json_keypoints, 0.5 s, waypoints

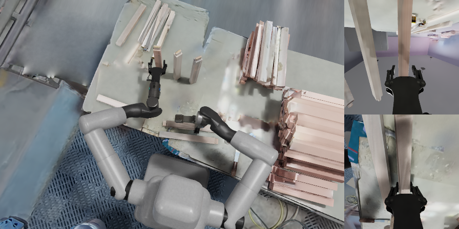R 394 -21 25, -1 8 -100, 99 14 0, 36. L 652 269 201, 97 18 -18, -18 98 0, 61. Camera 125 50 1447, 21 5 -98, 26 -97 0
{"right": {"points": [395.4, -30.0, 144.6, 366.2, -24.7, 25.0, 421.4, -16.9, 24.9]}, "left": {"points": [535.7, 246.9, 222.3, 644.3, 308.3, 201.2, 659.2, 229.1, 200.9]}}

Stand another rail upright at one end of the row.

{"right": {"points": [389.9, -57.4, 179.0, 407.3, -19.0, 66.1, 426.8, -20.2, 70.5]}, "left": {"points": [473.8, 274.1, 260.4, 561.3, 344.9, 202.3, 590.9, 270.0, 212.2]}}
